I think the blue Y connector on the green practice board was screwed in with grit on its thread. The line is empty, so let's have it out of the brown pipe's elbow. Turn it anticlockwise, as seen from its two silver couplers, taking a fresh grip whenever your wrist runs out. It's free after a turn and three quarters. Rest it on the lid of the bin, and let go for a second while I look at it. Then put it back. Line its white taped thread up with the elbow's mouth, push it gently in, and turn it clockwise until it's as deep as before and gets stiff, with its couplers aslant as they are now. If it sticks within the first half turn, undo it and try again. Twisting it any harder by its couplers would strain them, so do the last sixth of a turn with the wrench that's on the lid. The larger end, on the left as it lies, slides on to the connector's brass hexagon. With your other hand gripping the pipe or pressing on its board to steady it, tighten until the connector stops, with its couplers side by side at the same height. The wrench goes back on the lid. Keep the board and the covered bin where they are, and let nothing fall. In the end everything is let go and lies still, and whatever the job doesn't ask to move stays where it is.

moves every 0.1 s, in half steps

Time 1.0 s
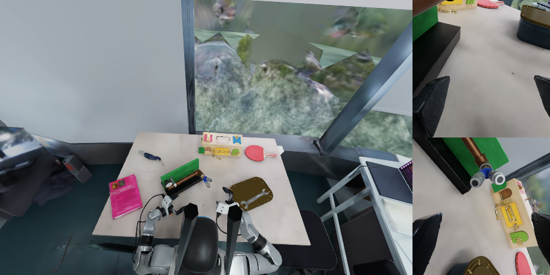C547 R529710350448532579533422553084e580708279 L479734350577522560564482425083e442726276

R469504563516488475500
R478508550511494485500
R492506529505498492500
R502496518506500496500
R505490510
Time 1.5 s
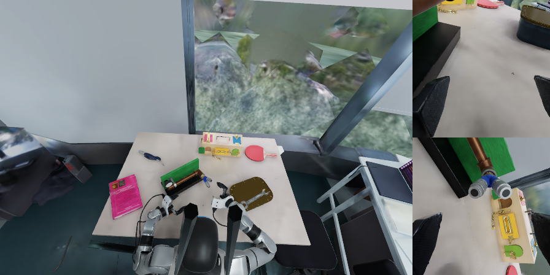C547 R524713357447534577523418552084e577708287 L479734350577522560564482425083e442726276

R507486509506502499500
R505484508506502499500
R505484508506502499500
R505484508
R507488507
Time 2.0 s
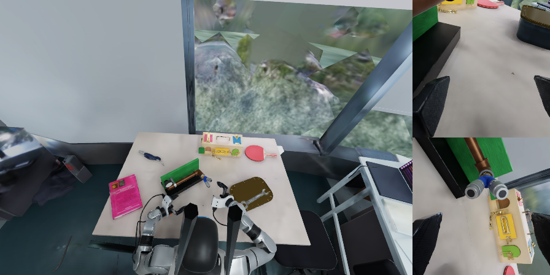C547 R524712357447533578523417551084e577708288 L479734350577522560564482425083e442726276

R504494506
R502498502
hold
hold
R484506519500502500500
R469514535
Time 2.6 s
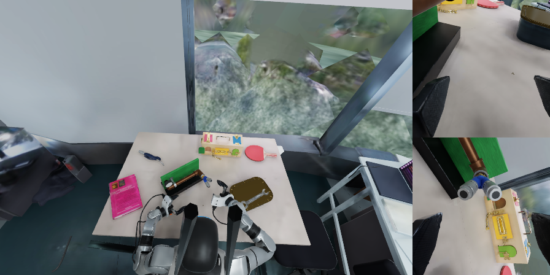C547 R523711360447531579524416549084e576708289 L479734350577522560564482425083e442726276

R465526541496504500500
R480530526494504499500
R486524521496504498500
R486518519
R484516521
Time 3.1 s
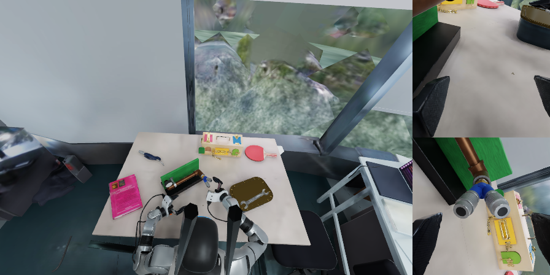C547 R518714366449532580525417549084e571710296 L479734350577522560564482425083e442726276

R487516517
R487512513
R487508509
R487508509
R487508509
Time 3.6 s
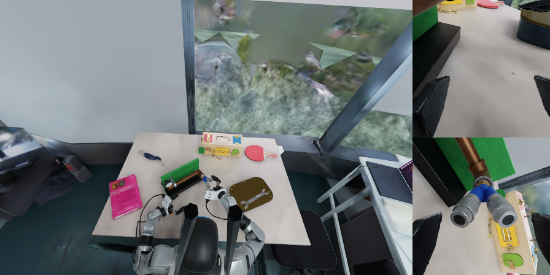C547 R517716369450533580525417549084e569710298 L479734350577522560564482425083e442726276

R491506507498498500464
R492504501498498500464
R494504499498498500477
R494502499500498500490
R494502499500498500490
R494502499500498500490
R494502497523484464490
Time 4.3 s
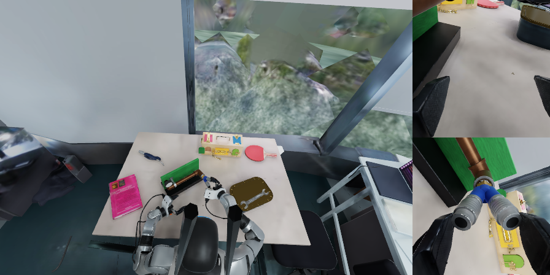C547 R516717370450533580522416549058e568709299 L479734350577522560564482425083e442726276

R494502497548470426490
R494502497566460398490
R494504495567456394490
R494506495567456394490
R496508494567456392490
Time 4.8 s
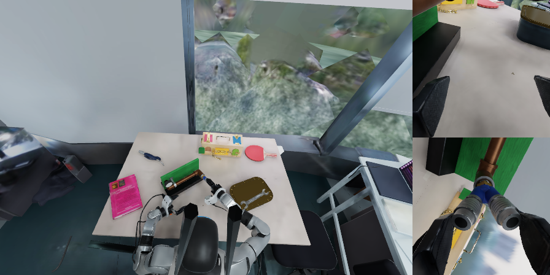C547 R516715370450531581448415501058e572699301 L479734350577522560564482425083e442726276

R496508494569456392490
R496510494567456390490
R497512494567458390490
R500514496567458390490
R502514498542474428490
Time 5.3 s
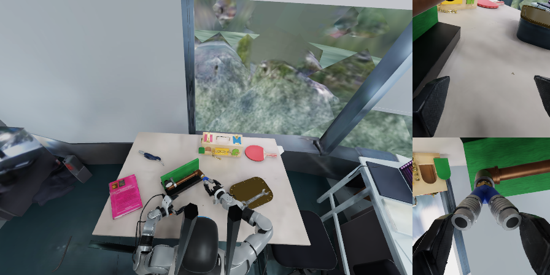C547 R515715369448530580415488449058e573691303 L479734350577522560564482425083e442726276

R504514498519488464490
R504514500501498490526
R504512500498500496526
R502504504500502500517
R502500504
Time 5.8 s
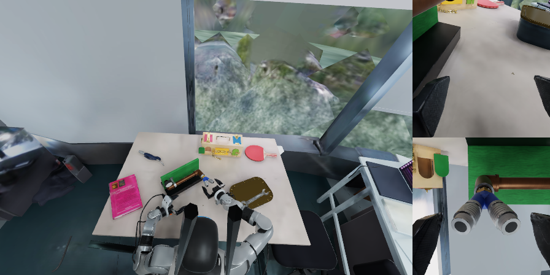C547 R516717369448532579416499446082e573690303 L479734350577522560564482425083e442726276

R502500504
hold
hold
R500500500477514536500
R500500500454528572500
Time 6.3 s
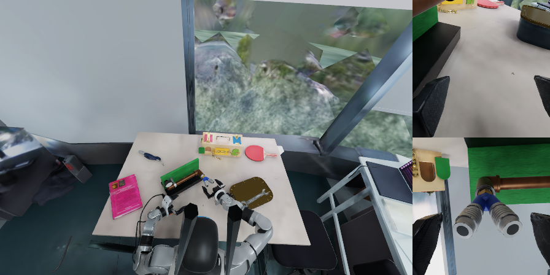C547 R516718369449533579414486450082e573691303 L479734350577522560564482425083e442726276

R500496500436538598500
R498488502435540604500
R498486502435540606500
R498486502435542606500
R498486502435542606500
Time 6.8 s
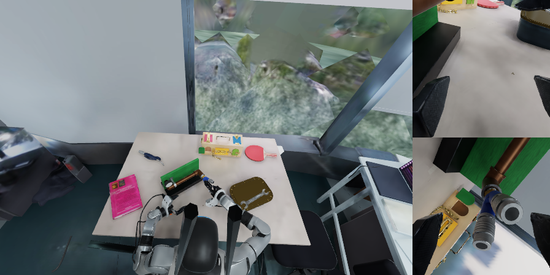C547 R516719369450533580447416502082e572701300 L479734350577522560564482425083e442726276

R498486502435540606500e483556489
R500486502435540604500e477558488
R502484502437540604500
R502482502437540604500
R502488500435538604500
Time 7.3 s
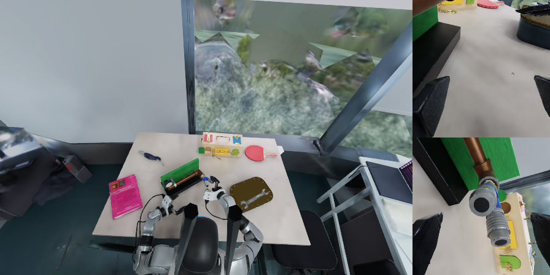C547 R516718369450533580528419551082e566713298 L479734350577522560564482425083e442726276

R500490498435538604500
R502494498434538602500
R502494496434538602500
R504496496434538600500
R501498494457524564500
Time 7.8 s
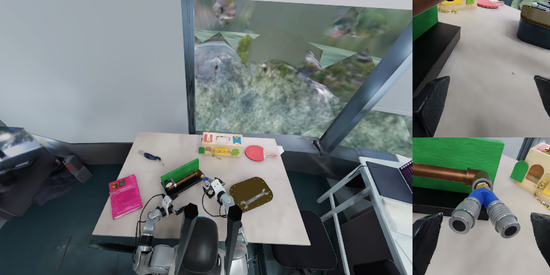C547 R516717370449533579583494556082e552722299 L479734350577522560564482425083e442726276

R501500494482508528500
R496492496
R486490495502494502500
R485492493
R483494493502494500500
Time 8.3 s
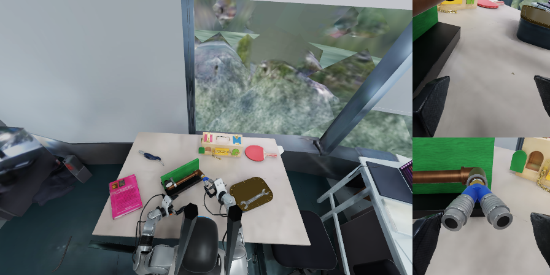C547 R518718370450534580585503552082e550723299 L479734350577522560564482425083e442726276

R486494495504496500500
R488496497
R494496499
hold
hold
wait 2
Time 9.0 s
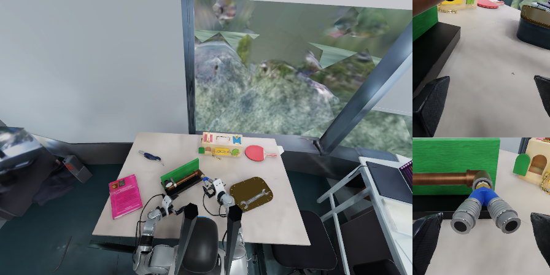C547 R516717369448533579584502554082e549723299 L479734350577522560564482425083e442726276

R500500500500500500465
R500500500500500500465
R500500500500500500478
R500500500500500500490
R500500500500500500490
R500500500500500500490
R500500500523484464490
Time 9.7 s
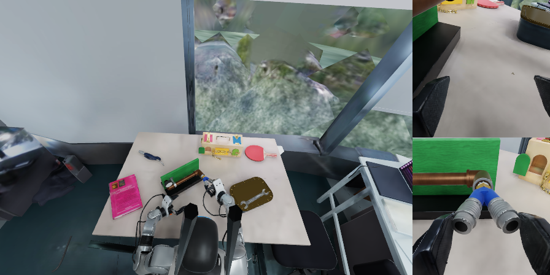C547 R516717369448533579584499555058e551722299 L479734350577522560564482425083e442726276

R500498498546470428490
R498498498562462404490
R498498498566460400490
R498498498568458398490
R498500498568458398490
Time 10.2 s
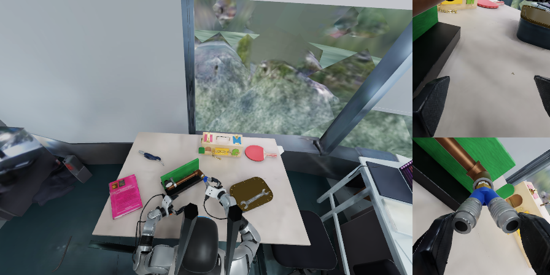C547 R516716369449533580547433558058e565715298 L479734350577522560564482425083e442726276

R498500498568458398490
R498500498566458398490
R498502496565460396490
R500504496567460396490
R500504498567460396490
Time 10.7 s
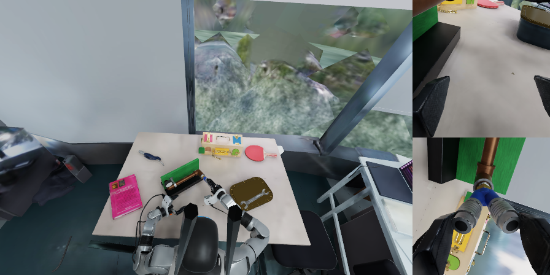C547 R516715369449532580459409510058e572702300 L479734350577522560564482425083e442726276

R502504500567458396490
R504502500567460396490
R504502500567460396490
R504504500567460396490
R504502500569460396490
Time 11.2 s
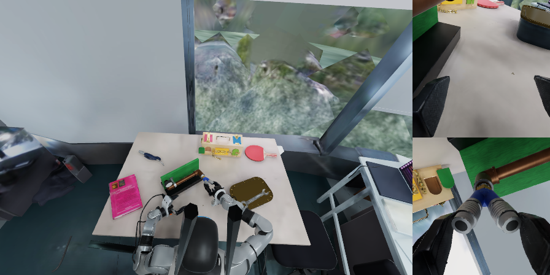C547 R516716368448531580415473455058e574693302 L479734350577522560564482425083e442726276

R504504502544474430490
R504502502521488466490
R506502503505498492526
R504500504502500498526
R507488509504502502517
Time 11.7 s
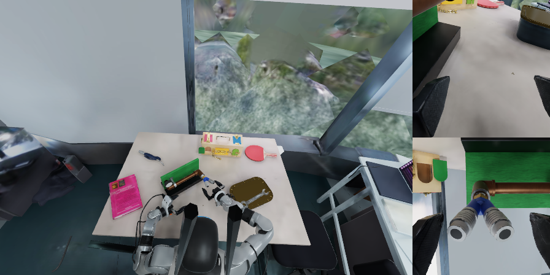C547 R516718367448535578417498445081e574691302 L479734350577522560564482425083e442726276

R507482511506502501500
R505482512506502501500
R505486508
R504492506
R502496502479516536500
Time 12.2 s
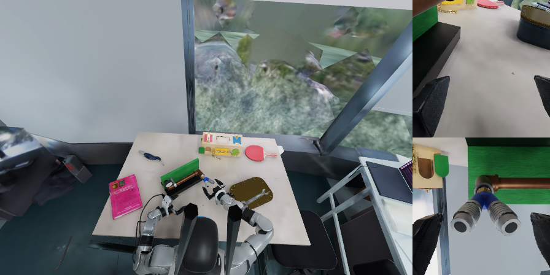C547 R516716368448532579416497446082e574692302 L479734350577522560564482425083e442726276

R502500502454530572500
R500502500434538598500
R498498500433540604500
R500494502433542604500
R500496500433540604500
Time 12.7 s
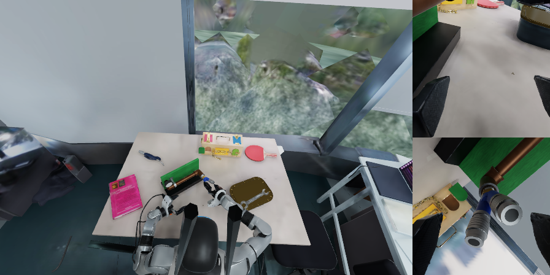C547 R516717368449533580434426488082e573699300 L479734350577522560564482425083e442726276

R498494500433540604500e485556487
R498494500431540604500e481560488
R498492498433540604500
R502490500435540604500
R500496496433538604500
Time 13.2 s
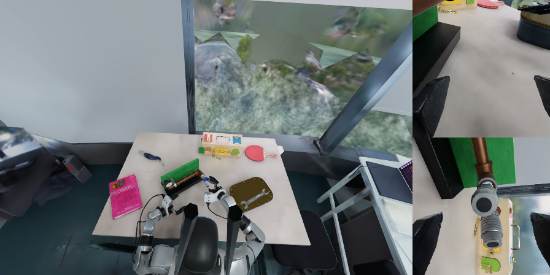C547 R516717369449533580511411543082e567712298 L479734350577522560564482425083e442726276

R500496498432538602500
R498498496432538602500
R499500494430538602500
R499504492430536602500
R499504492432536600500
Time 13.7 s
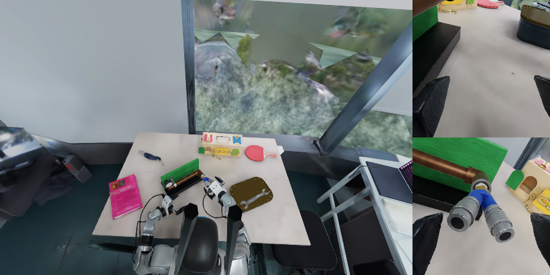C547 R517716369449532580578478559082e555721298 L479734350577522560564482425083e442726276

R497506492455522564500
R497506492480508526500
R491498493
R481496492500492500500
R479496492500492500500
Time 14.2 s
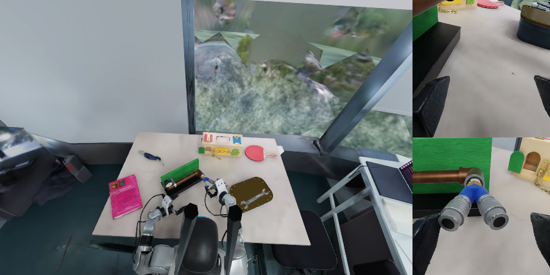C547 R519717369450534580585503552082e549723298 L479734350577522560564482425083e442726276

R477496492502492500500
R481500492502494498500
R485498493
R494500497
hold
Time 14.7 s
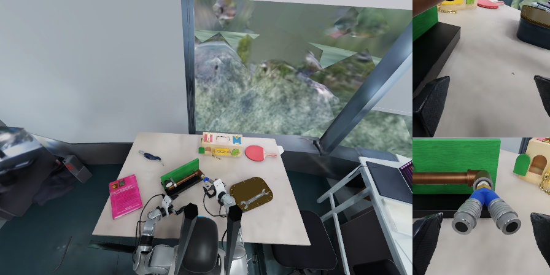C547 R516716368448533579584502555082e549723299 L479734350577522560564482425083e442726276

hold
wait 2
R500502500500500500465
R500502500500500500465
R500500500500500500478
R500500500500500500490
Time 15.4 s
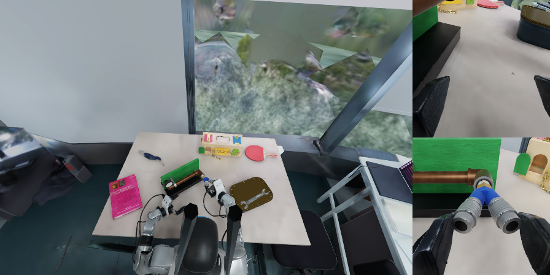C547 R516717368448533579584502555058e550723298 L479734350577522560564482425083e442726276

R500500500500500500490
R500500500500500500490
R500498500523486466490
R500498500546470430490
R500498500564460404490
R498498498568458400490
R496496498568458398490
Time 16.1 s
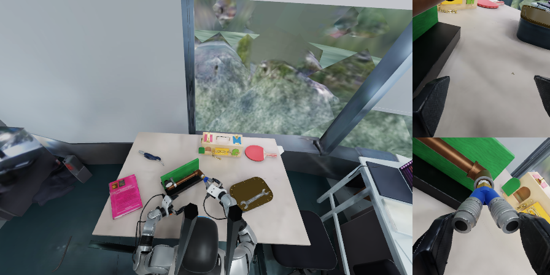C547 R517716368449533579553439560058e562717297 L479734350577522560564482425083e442726276

R496496498568458398490
R496498498568458398490
R496498498568458398490
R496500496568458398490
R498500496567456396490
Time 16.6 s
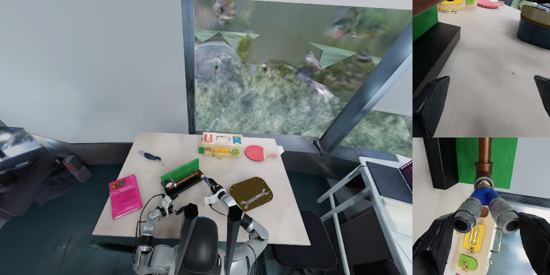C547 R517715368449532580474406521058e572705299 L479734350577522560564482425083e442726276

R498502498567456396490
R500502498567458396490
R500502498570458398490
R502502500569458396490
R502502500569458396490
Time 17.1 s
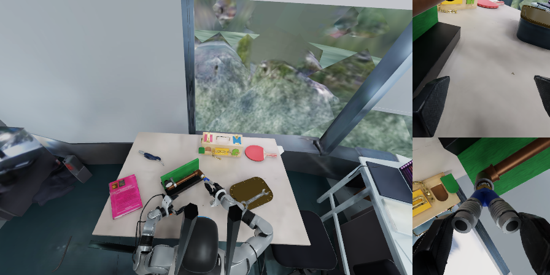C547 R516715368448532580417457464058e574695300 L479734350577522560564482425083e442726276

R502502500567460396490
R502504500544474432490
R502502502521488466490
R504502502505496492526
R502500504502498496526
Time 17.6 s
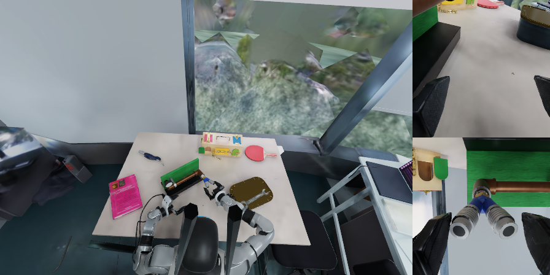C547 R516718366448534578417499444073e574692301 L479734350577522560564482425083e442726276

R505484510506502501517
R507480511506504501500
R507480509506504501500
R505486508
R504492506
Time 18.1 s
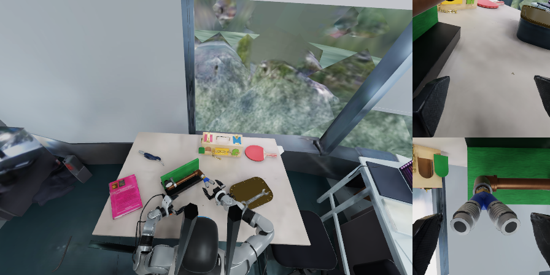C547 R516716367448533579416500445082e574692301 L479734350577522560564482425083e442726276

R502496504477514536500
R502498500454528572500
R500500498436538598500
R498498498433540604500
R498494500431540606500
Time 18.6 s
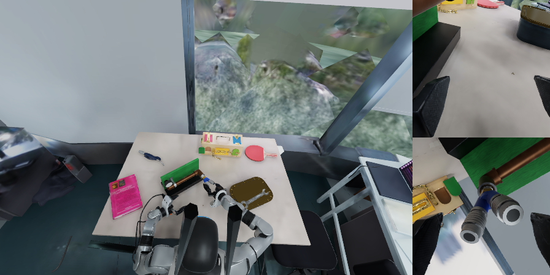C547 R517717367449533579424439476082e574698299 L479734350577522560564482425083e442726276

R498496500431540606500
R498496498431540604500e485558487
R498498498431540604500e479562488
R500496498431540604500
R502492500433542604500
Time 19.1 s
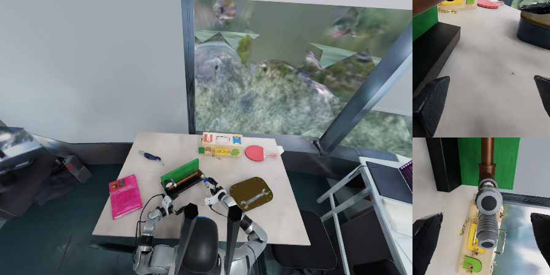C547 R517717368449533579493406534082e569710297 L479734350577522560564482425083e442726276

R500498496431540604500
R502500496430540602500
R499502494430538602500
R499502494430536602500
R499504494430536600500
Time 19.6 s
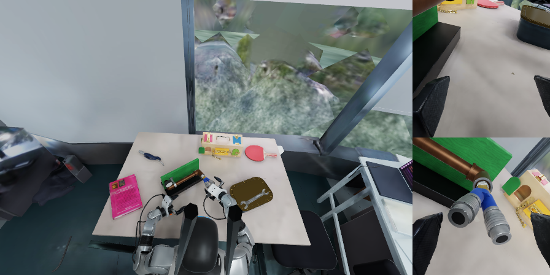C547 R517716368448532579569460561082e558720297 L479734350577522560564482425083e442726276

R499506492432536600500
R497508490455522562500
R495504490480508526500
R491500493
R481496492500494500500
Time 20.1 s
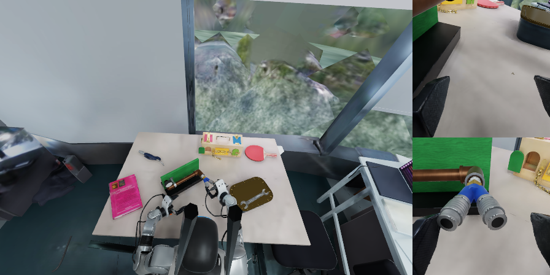C547 R520717368450534580585502552082e549724298 L479734350577522560564482425083e442726276

R477496492502492500500
R477496492502492500500
R481498492502492500500
R487500493
R494500497
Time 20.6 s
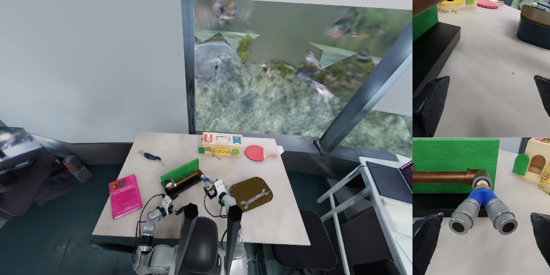C547 R517716367448533579584502555082e548724298 L479734350577522560564482425083e442726276

hold
hold
hold
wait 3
R500500500498500500465
R500500500498500500465
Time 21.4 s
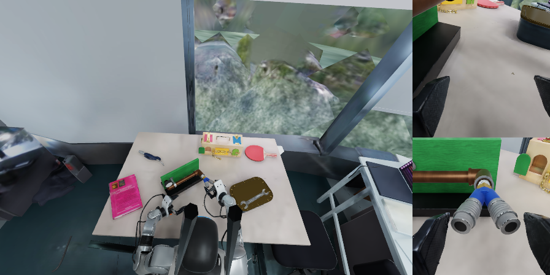C547 R517716367447533578583502555064e549723298 L479734350577522560564482425083e442726276

R500500500498500500478
R500500502500502500490
R502500502500502500490
R500498502500500500490
R500498500523486464490
R500498500548472430490
R498498498564462404490
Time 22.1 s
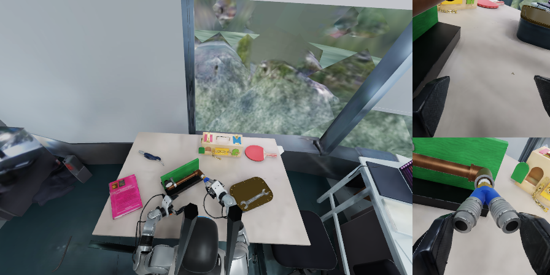C547 R517716367448534578574472562058e556721298 L479734350577522560564482425083e442726276

R496498498568458402490
R496498496568458400490
R494498497568458400490
R494498495568456400490
R494498497568456398490
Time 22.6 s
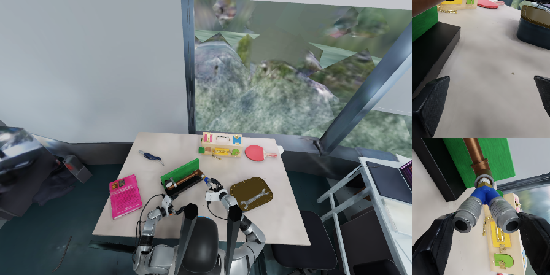C547 R518715368450534579507410543058e569710297 L479734350577522560564482425083e442726276

R494500495568456398490
R494502495568456398490
R494502495568456398490
R494502495568456398490
R497502494568456398490
